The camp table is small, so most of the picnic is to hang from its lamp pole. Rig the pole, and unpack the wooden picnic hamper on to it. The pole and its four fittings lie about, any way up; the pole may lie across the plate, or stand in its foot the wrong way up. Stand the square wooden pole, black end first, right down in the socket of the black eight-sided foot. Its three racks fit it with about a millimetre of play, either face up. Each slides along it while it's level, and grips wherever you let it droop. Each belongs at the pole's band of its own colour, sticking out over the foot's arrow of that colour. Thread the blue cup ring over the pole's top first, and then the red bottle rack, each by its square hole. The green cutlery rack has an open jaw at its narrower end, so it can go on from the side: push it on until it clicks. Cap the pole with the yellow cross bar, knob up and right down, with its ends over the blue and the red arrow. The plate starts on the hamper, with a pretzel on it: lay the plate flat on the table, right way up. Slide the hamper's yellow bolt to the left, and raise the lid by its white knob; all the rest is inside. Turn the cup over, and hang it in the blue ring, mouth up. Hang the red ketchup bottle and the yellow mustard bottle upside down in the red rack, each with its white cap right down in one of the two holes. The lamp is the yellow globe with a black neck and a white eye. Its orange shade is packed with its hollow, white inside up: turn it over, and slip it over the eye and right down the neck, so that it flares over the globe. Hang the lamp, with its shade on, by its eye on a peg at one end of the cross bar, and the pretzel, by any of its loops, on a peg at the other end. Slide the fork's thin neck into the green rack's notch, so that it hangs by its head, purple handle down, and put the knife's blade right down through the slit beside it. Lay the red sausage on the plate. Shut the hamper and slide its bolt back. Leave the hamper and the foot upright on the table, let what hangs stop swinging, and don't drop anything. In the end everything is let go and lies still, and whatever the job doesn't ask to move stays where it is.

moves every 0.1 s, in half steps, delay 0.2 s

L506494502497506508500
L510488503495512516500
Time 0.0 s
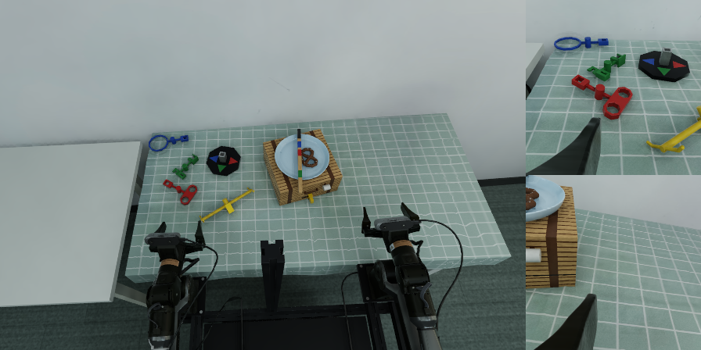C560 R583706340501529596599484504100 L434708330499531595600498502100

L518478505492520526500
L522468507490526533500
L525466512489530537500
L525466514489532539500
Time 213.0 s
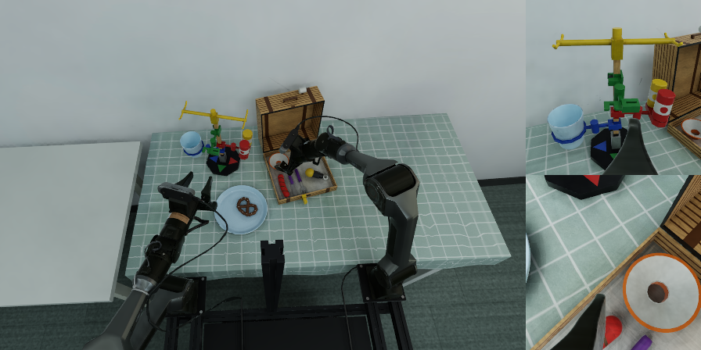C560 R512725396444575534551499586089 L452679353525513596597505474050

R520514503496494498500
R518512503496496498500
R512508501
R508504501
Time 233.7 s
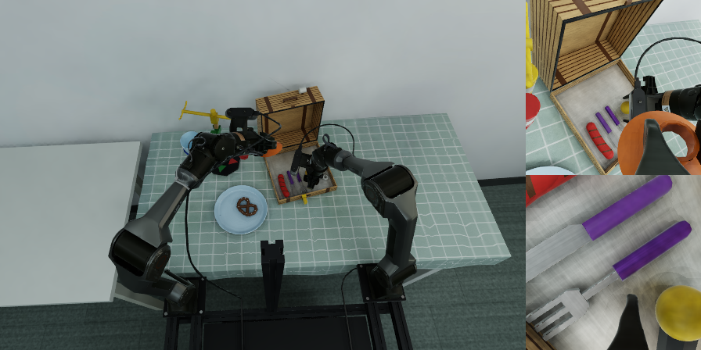C560 R536740388488595529529475592049 L498669376554564555584461461028

R499500510
R501500508
R499500508
R499500508
R500500506
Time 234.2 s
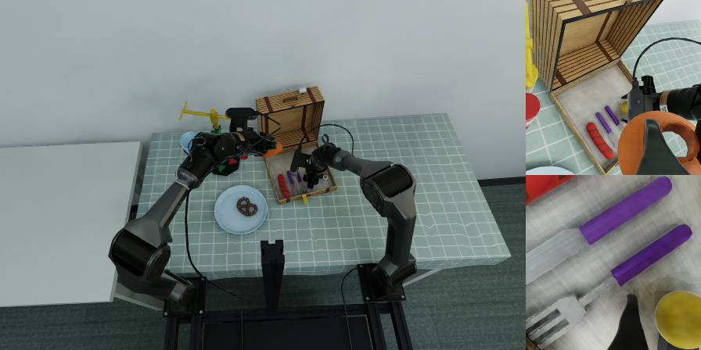C560 R536741389488595530530474592049 L498669376554564555584461461028

hold
hold
hold
hold
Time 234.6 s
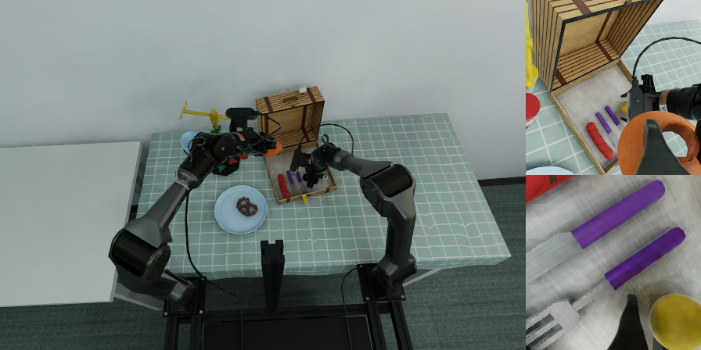C560 R536740390488594532530473592049 L498669376554564555584461461028

hold
R500502500500500500460
R500502498500500500460
R500500498500500500465
R500500498500500500467
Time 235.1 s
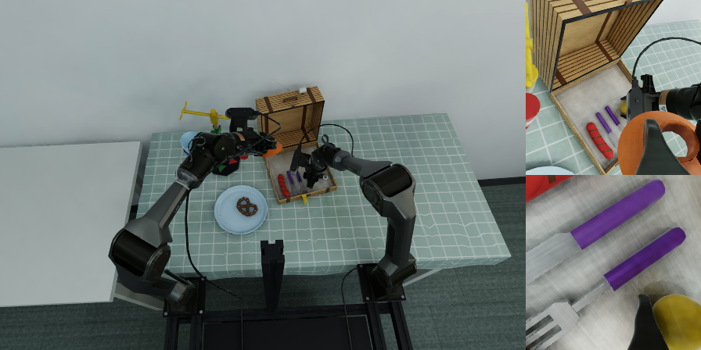C560 R536741390488594532530473592033 L498669376554564555584461461028

R502500500500500500467
R502500500500500500467
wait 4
R500474498 L498484502504502496490
R500446498 L498466504510502495490
R498428494502494498490 L500470502508502495490
R494416496504490496490 L500478502506500494490
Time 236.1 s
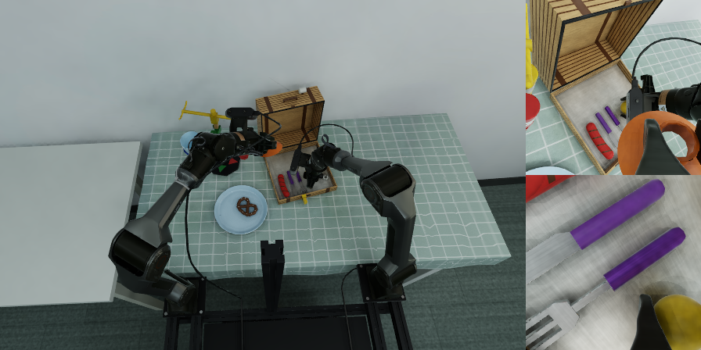C560 R536739390488594531530473592033 L499668376555563555583462460028

R489432491507482490490 L498488502
R485448489509474487490 L498494504
R485460485511466481490 L500494504
R485462485514462477490 L500496504
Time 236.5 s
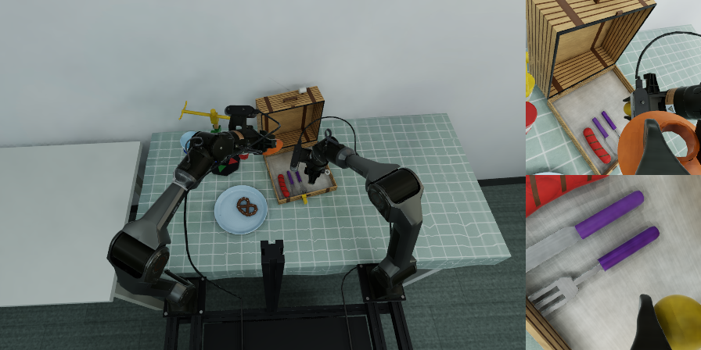C560 R535730389489594533522470593033 L499665375556561556583462459028

R485462483514460475490 L500498504
R487462483514458475490
R489464481514458473490
R489466481514458473490
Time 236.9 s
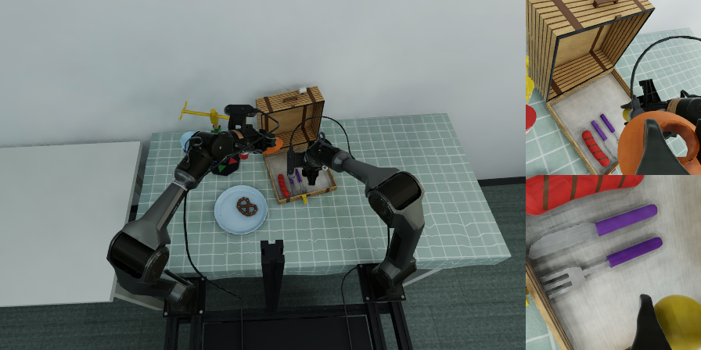C560 R531726387493592537497462593033 L499665376557559557582461459028

R489468483516460473490
R489468483516460473490
R491468485516460473490
R491466485516460471490
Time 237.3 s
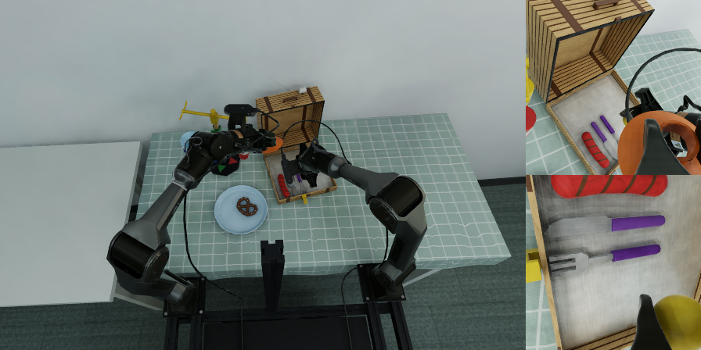C560 R528722384495590543470457586033 L499665376557559557582461459028

R489466487516462471490
R489466487516462471490
R489466487518462471490
R491466487518462471490
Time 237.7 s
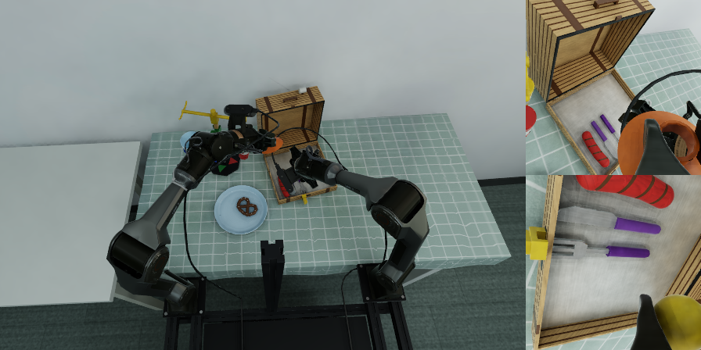C560 R525719382497587550446457572033 L499665376557560557582461459028

R489464489520462471490
R489462489520464469490
R489460489520464469490
R489460489520464469490
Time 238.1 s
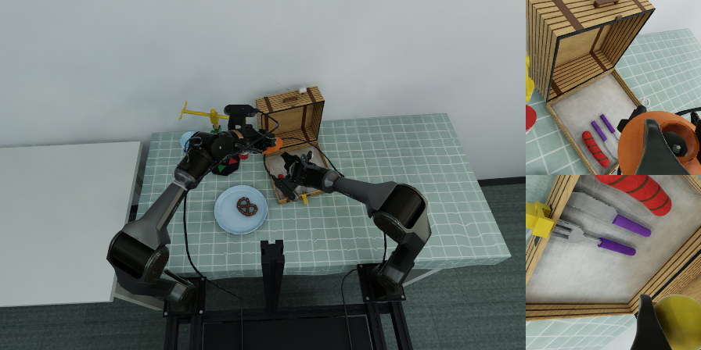C560 R521715380497582557425460553033 L499665376557560557582461459028

R489458489522464471490
R489456489522464471490
R487456489524466472490
R487454489524466470490
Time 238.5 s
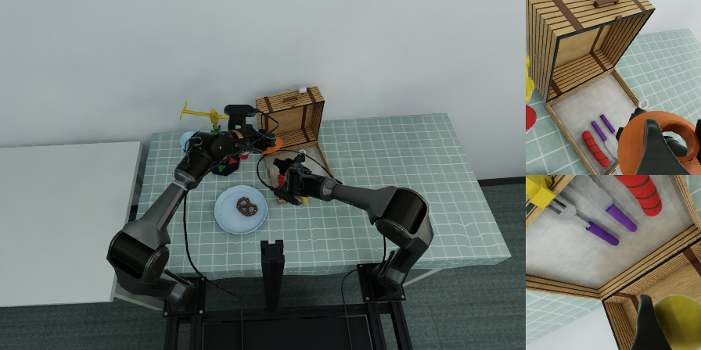C560 R518711377495576564411468531033 L499665376557560557582461459028

R485452487526468470490
R485450487526468470490
R485448487528468472490
R485446487528468472490
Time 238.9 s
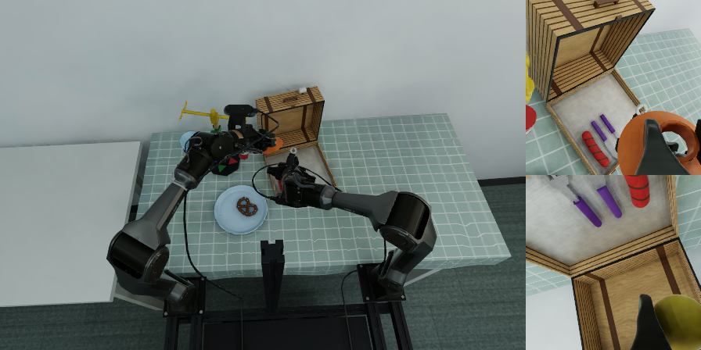C560 R513706375492569572402480508033 L499665376557560557582461459028

R485444485530470472490
R485442485530470472490
R493454491523482480490
R494456494521484483490
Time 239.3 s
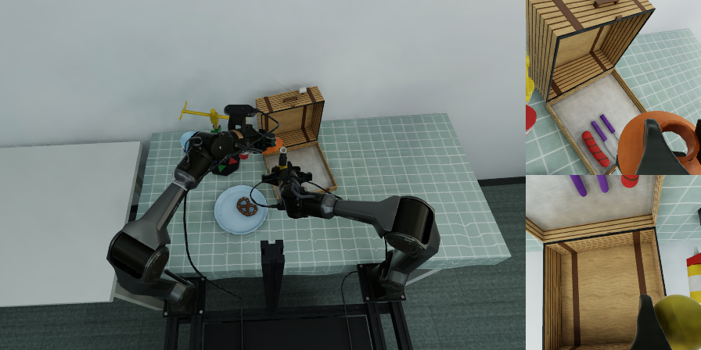C560 R508700371486561578401494487033 L499665376557560557582461459028

R496460494519488485490
R496458494521488485490
R498460494519490487490
R500464496517492489490
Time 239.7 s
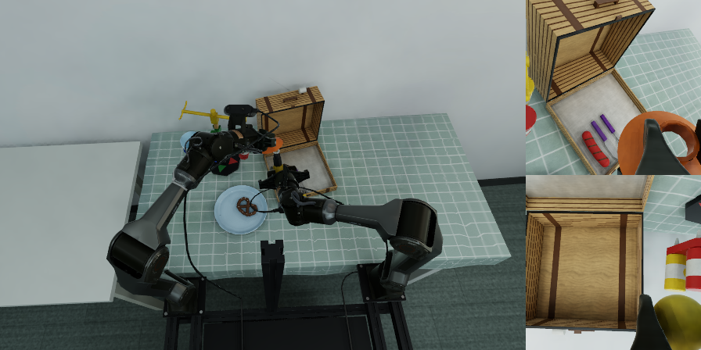C560 R505696369482556581403503476033 L499665376557560557582461459028

R502466498515494491490
R504466498515494491490
R504466496515494491490
R504468498515496493490
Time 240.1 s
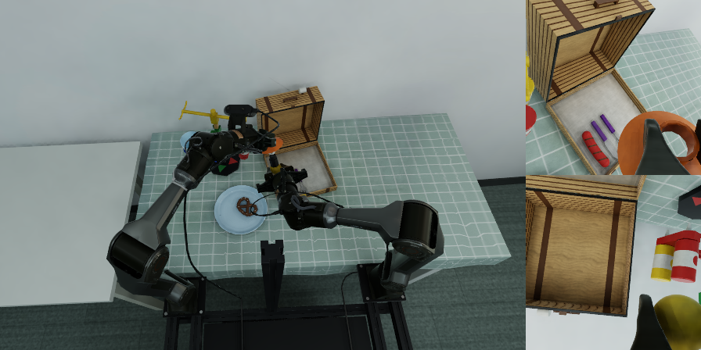C560 R504693368479552583405510470033 L499665376557560557582461459028

R506472500512500495490
R510476505508502497490
R512478505506504498490
R512480505506504498490
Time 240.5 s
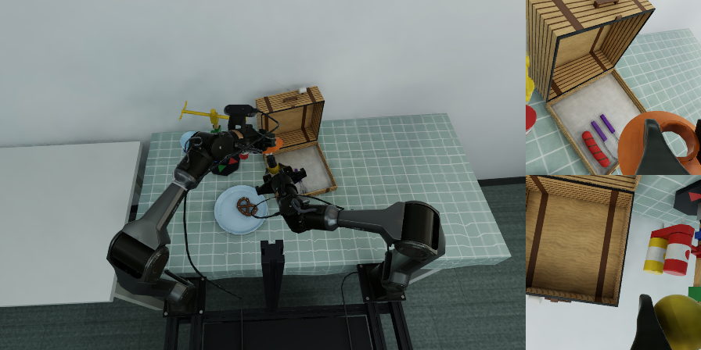C560 R503692367477549584407513467033 L499665376557560557582461459028

R512480505506504500490
R512480505506504500490
R510484505504504500490
R506490504
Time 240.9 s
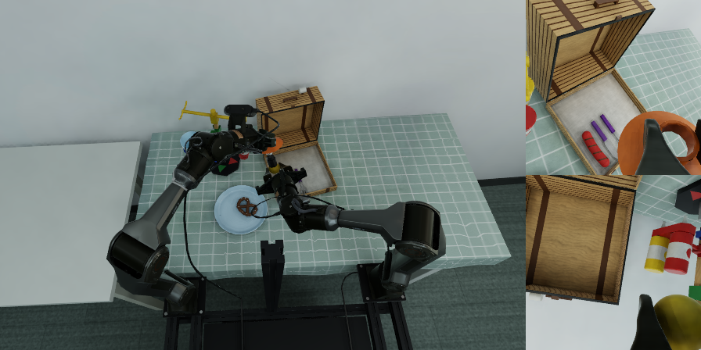C560 R503691367478549585406514467033 L499665376557560557582461459028

R502494502
R500496500
R498496500
hold
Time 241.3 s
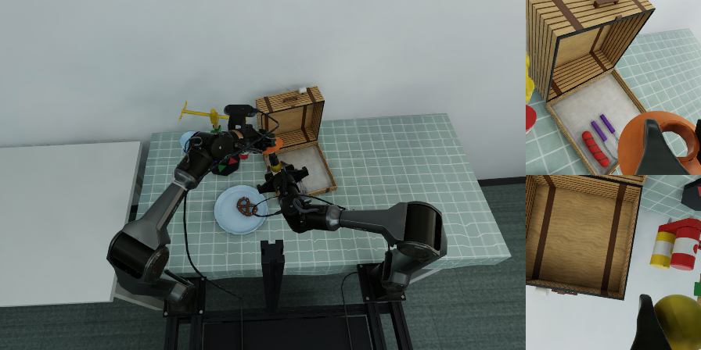C560 R504690367479548585406515469033 L499665376557560557582461459028

hold
hold
hold
hold
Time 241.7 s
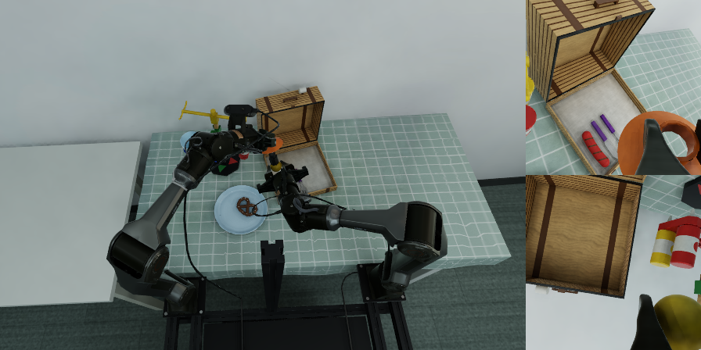C560 R504689368479547585406515469033 L499665376557560557582461459028

L502510494
L507522490498502500490
L509528489
L511528489
L513524487
L513520487
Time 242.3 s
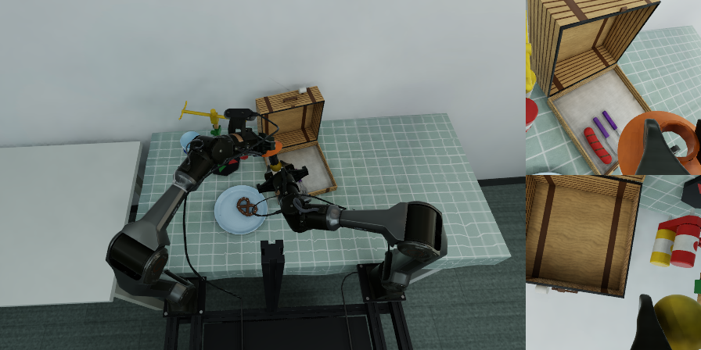C560 R504689368479547585406514469033 L499669375556561556583461460028

L513520489
L513522489
L511518491
L509518493
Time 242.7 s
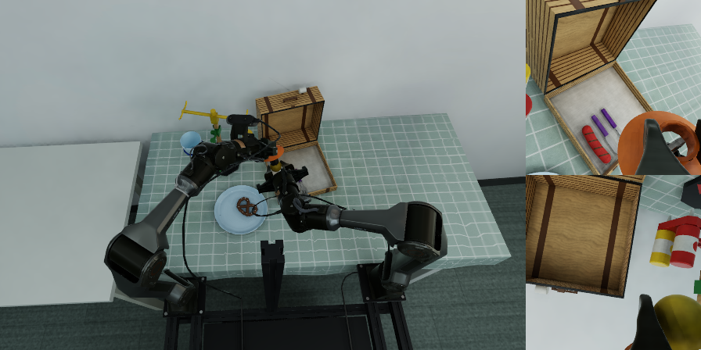C560 R504689367479548585406514468033 L500672374557559557582460459028

L507514492
L507514492
L509516493
L509518493
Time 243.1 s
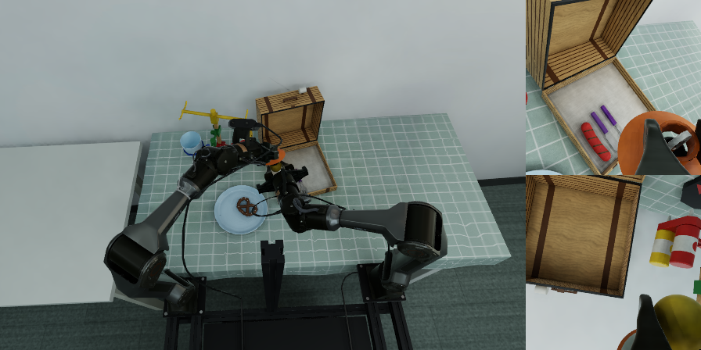C560 R504689367479548585406515468033 L501675373557560557582460459028

L507516492
L507514492
L506510494
L504504498
